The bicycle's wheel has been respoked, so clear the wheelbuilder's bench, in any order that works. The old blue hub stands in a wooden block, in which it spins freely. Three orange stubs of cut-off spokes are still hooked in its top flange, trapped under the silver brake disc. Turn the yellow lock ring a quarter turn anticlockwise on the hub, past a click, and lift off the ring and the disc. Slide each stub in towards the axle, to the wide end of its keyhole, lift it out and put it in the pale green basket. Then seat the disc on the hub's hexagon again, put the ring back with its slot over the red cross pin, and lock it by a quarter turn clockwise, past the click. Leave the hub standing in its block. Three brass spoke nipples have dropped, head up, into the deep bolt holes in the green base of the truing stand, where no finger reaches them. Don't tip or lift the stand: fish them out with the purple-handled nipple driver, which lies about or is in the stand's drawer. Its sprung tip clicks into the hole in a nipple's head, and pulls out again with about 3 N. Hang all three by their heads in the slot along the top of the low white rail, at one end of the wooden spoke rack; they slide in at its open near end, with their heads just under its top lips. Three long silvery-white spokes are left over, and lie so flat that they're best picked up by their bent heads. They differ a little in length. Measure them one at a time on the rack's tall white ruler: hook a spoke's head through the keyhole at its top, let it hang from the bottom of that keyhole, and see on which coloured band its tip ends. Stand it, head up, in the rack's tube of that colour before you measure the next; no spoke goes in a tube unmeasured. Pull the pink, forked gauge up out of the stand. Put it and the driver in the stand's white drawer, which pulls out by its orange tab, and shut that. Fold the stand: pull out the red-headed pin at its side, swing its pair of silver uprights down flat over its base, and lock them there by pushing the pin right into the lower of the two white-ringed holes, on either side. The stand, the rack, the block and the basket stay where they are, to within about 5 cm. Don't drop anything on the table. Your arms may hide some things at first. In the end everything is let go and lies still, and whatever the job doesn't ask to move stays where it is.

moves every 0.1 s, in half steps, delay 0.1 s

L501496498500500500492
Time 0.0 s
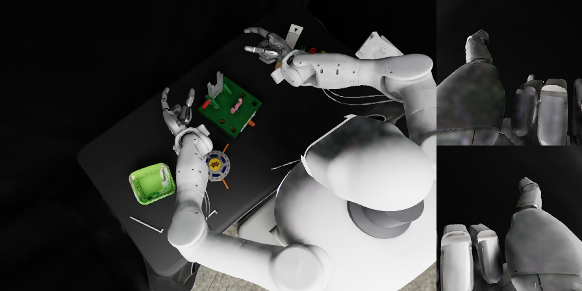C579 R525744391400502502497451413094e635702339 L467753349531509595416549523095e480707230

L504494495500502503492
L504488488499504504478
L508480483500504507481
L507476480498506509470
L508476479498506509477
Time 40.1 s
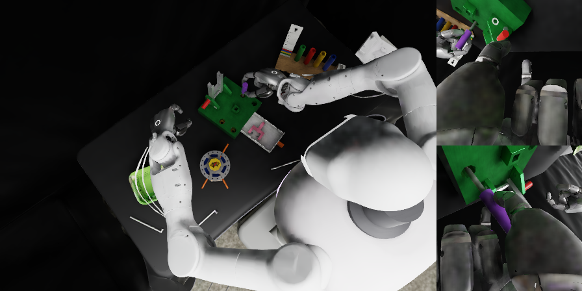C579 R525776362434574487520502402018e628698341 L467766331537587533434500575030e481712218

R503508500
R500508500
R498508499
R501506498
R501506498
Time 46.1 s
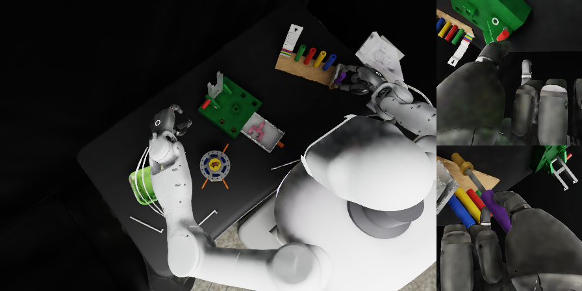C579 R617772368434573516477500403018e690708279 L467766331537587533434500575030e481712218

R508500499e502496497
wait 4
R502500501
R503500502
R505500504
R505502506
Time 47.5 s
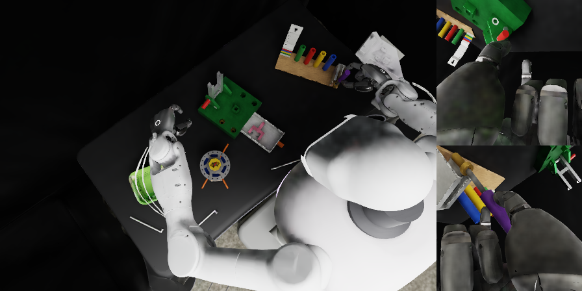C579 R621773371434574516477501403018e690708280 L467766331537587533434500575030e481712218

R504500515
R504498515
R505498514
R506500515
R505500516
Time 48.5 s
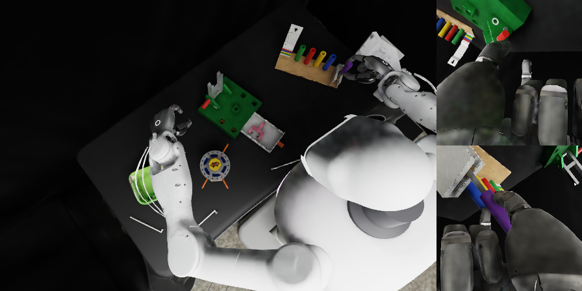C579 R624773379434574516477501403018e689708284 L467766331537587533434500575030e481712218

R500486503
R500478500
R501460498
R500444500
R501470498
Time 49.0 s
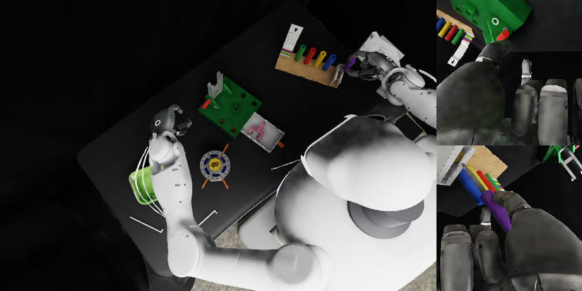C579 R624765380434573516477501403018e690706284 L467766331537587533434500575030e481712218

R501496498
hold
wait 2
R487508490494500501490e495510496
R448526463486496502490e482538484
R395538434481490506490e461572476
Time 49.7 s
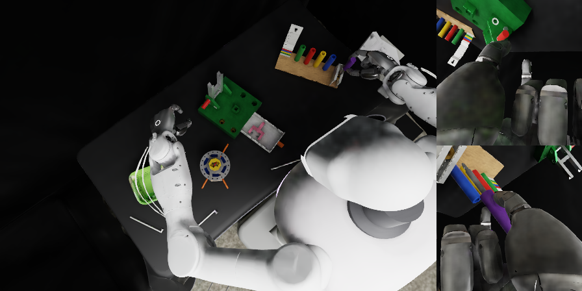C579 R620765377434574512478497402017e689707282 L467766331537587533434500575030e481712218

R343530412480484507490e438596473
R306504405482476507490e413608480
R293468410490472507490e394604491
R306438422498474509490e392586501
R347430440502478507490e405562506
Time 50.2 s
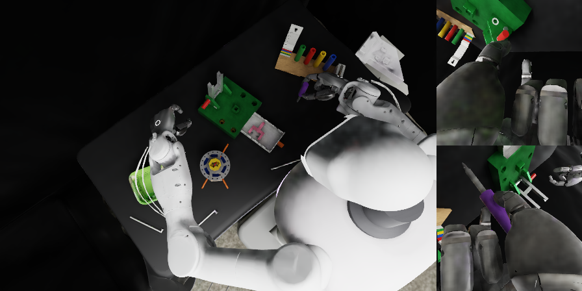C579 R574765353431571487499482402017e670730278 L467766331537587533434500575030e481712218

R411448466505486504490e438534506
R468478489e478512503
R494496498
hold
hold
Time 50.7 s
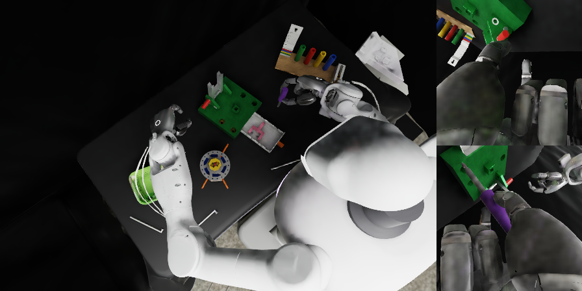C579 R558757346430570483508484402017e658738279 L467766331537587533434500575030e481712218

hold
R488504499e494502505
R457512488500492503490e481508518
R419518474504484505490e465512534
R390522463506478505490e451512548
R377524450509474504490e442510557
R380524443513472502490e440504560
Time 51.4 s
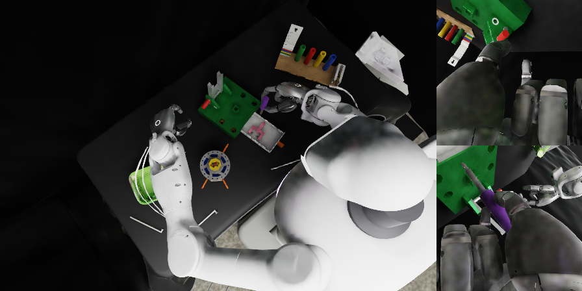C579 R538763339432569475522487403017e650740287 L467766331537587533434500575030e481712218

R393526442516470499490e441498558
R413526450518472499490e446494552
R437520460517480498490e460492540
R464512478511488498490e476494525
R486502495504496501490e491498508
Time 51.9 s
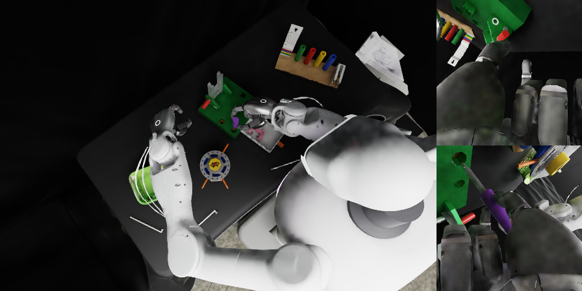C579 R514770325440574470545500411017e637739300 L467766331537587533434500575030e481712218

hold
hold
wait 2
R500502500
R502506501
R503508500
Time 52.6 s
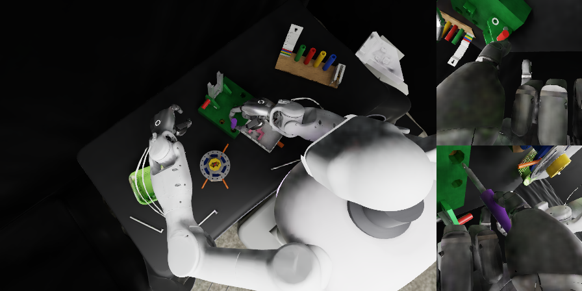C579 R514770325440574470545500411017e636739301 L467766331537587533434500575030e481712218

R503508500
R502508501
R502508501
R500506500
R500504500e497506488
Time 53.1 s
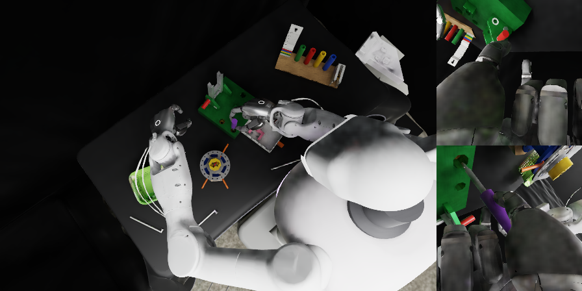C579 R514772325440574470545500411017e636739300 L467766331537587533434500575030e481712218

R500504500e497506488
R501508498
R501508498
R501508498
R500508500
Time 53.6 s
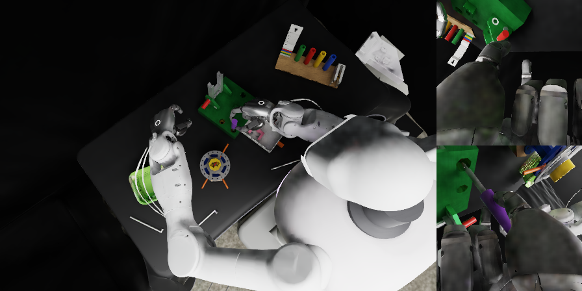C579 R514774325440574470545500411017e636740299 L467766331537587533434500575030e481712218

R500508500
R500506500
R500506500
R501508498
R501508498
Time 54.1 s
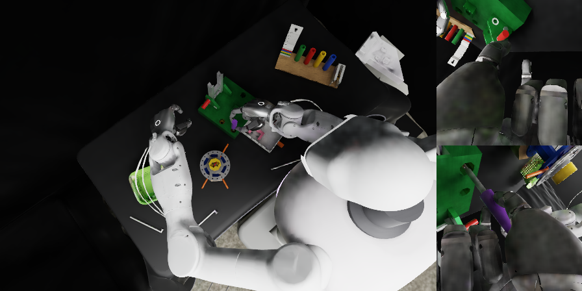C579 R514775325440574470545500411017e636740298 L467766331537587533434500575030e481712218

R500508500
R500506500
R500506500
R500508500
R500508500
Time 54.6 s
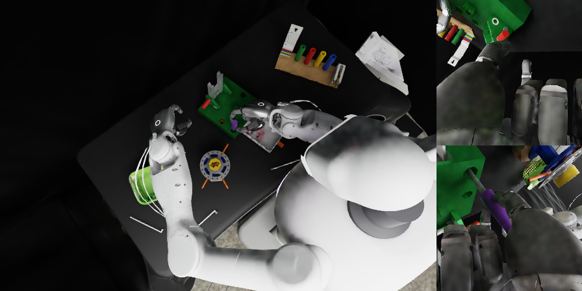C579 R515777325440574470545500411017e635740298 L467766331537587533434500575030e481712218

R500506500
R500506500
R498506499
R498508499
R501508498
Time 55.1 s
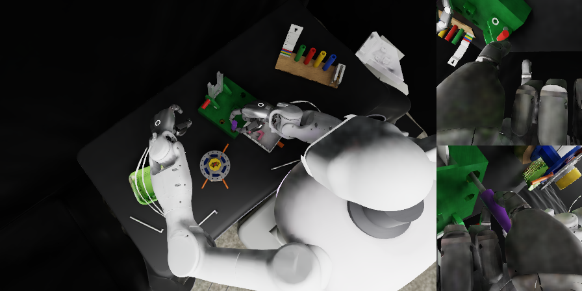C579 R514779325439574470545500411017e635740298 L467766331537587533434500575030e481712218

R501508498
R500508500
R500506500
R500504500
R500500500
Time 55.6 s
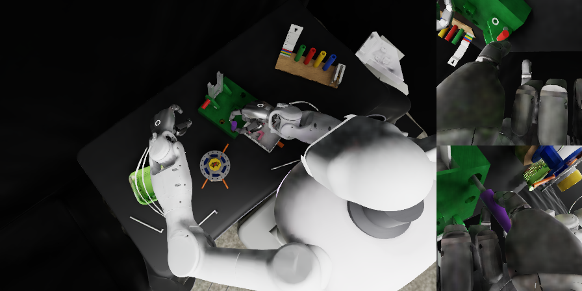C579 R514780325439573470545501411017e635740298 L467766331537587533434500575030e481712218

hold
hold
hold
R500494500
R500486500
R500470500
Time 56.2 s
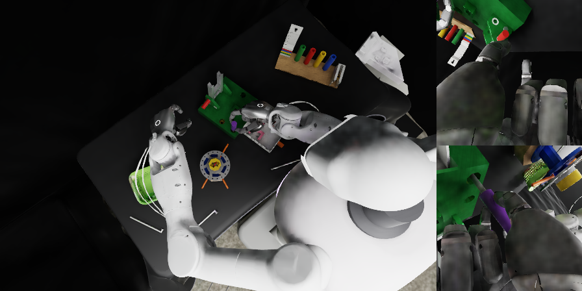C579 R514779325440574470545500411017e635740298 L467766331537587533434500575030e481712218

R500456500
R503438502
R508422503
R538424516
R565428526
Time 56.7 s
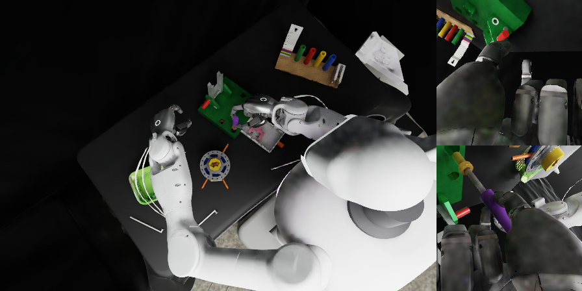C579 R518760327439573470545501411017e640739300 L467766331537587533434500575030e481712218

R574434531e558486499
R574432531e555486494
R566440525
R559450522
R532474511
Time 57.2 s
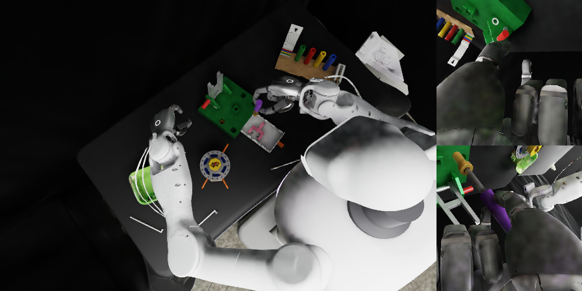C579 R535744334439574470545500411017e651735301 L467766331537587533434500575030e481712218

R506496502
hold
hold
R508508503496502502490e509498494
R530530520490508503490e526496482
R562556541486516502490e547488470
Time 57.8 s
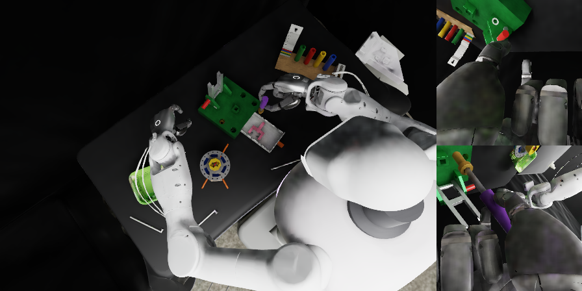C579 R540745337438572470542498409017e658732299 L467766331537587533434500575030e481712218

R592576554483524502490e567478460
R625590564485530504490e578466453
R653590570489534502490e584454451
R676582569494534498490e582442454
R686566565504532495490e576432462
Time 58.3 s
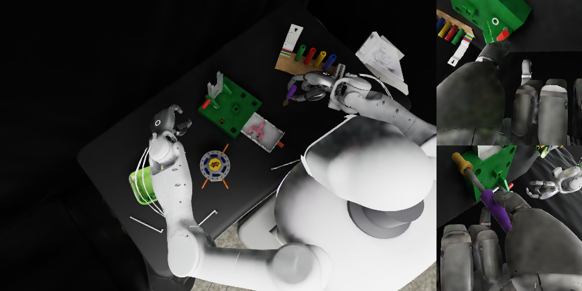C579 R576767355429568481515488402017e676723289 L467766331537587533434500575030e481712218

R681546556509528494490e567428470
R665526546512522491490e554430481
R638510539514516491490e541438488
R600502527512510494490e528454493
R558498513506506495490e515472496
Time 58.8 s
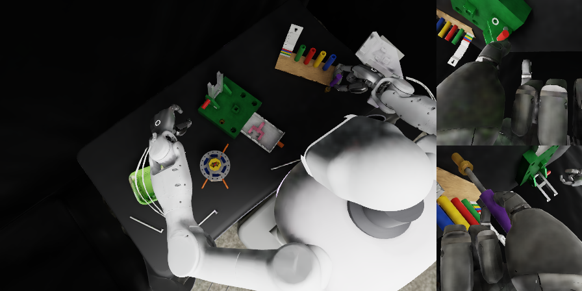C579 R617773368431573503495499400017e689708283 L467766331537587533434500575030e481712218

R521498506e506490499
hold
hold
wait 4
R502502504
R504502505
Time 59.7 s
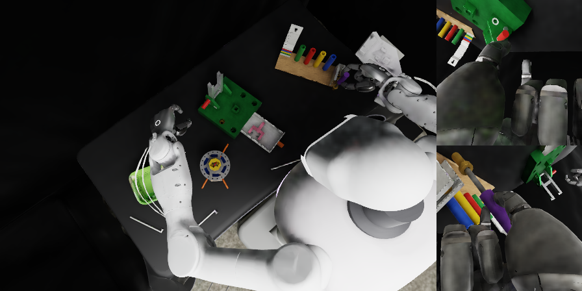C579 R620772369432574504494500400017e691705283 L467766331537587533434500575030e481712218

R504500508
R504500511499500502490
R503500512
R505500514
R505500514
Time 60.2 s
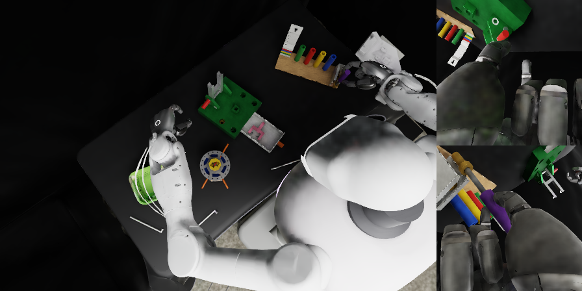C579 R621773372432573504494500400017e690706285 L467766331537587533434500575030e481712218

R505500514
R505500514
R505500514
R504500515
R505500516
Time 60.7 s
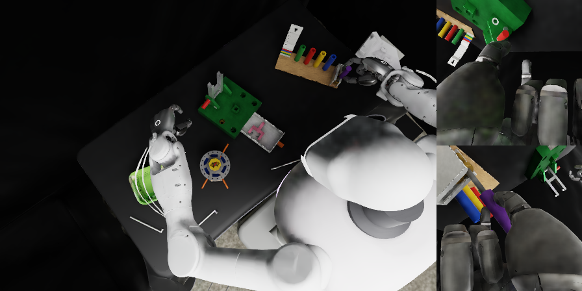C579 R622773375432573504494500400017e689706287 L467766331537587533434500575030e481712218

R507498518
R506500519
R505498514
R501494508
R500488503
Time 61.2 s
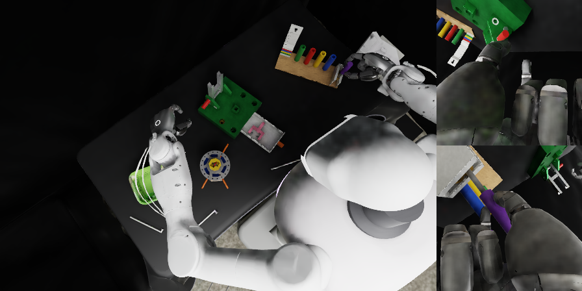C579 R624772380432573504494500400017e689706289 L467766331537587533434500575030e481712218

R500480500
R502454494
R502430487
R504438465
R504450448
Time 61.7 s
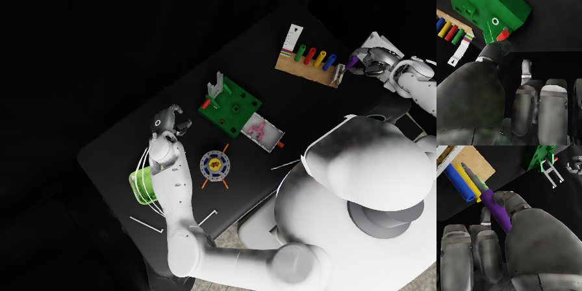C579 R623758376431573505494501400017e692701286 L467766331537587533434500575030e481712218

R505478466
R504500491
hold
hold
R498506499e499504502
R487516498496500505490e493516502
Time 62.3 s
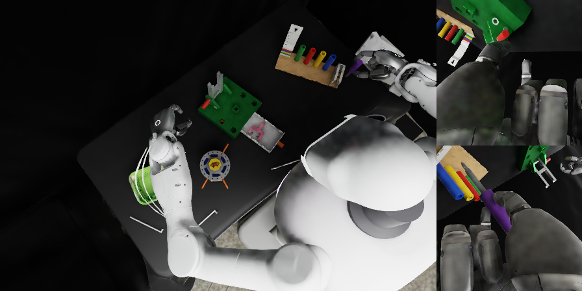C579 R624756372432573504494500400017e693700280 L467766331537587533434500575030e481712218

R469526494493500510490e486534505
R449534492489500514490e477548508
R427540490488498516490e469558514
R402540484487494520490e459564522
R380536480486490522490e450568530
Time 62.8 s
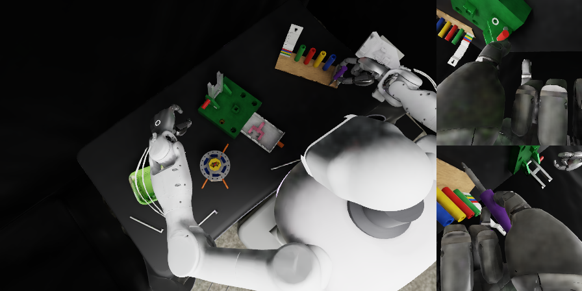C579 R607766368422563495497488401017e686712284 L467766331537587533434500575030e481712218

R358526476487484520490e440568537
R344514471488480519490e432562547
R338502466491478518490e429552552
R342492461494474515490e426544555
R354482458498472513490e428532553
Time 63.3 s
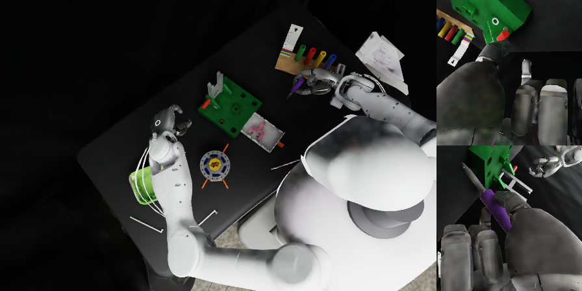C579 R566771359417548472520478404017e670726295 L467766331537587533434500575030e481712218

R371478458500474510490e436522549
R396478462501478506490e445512544
R424482471503484502490e459506532
R456488485502490501490e476504519
R485494496e490500507
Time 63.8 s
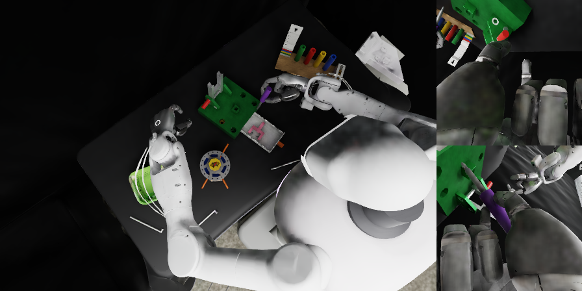C579 R542767350421544458537480409017e657731305 L467766331537587533434500575030e481712218

hold
hold
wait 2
R491502496e495502504
R469502484502492501490e480502513
R443502472504484501490e460502527
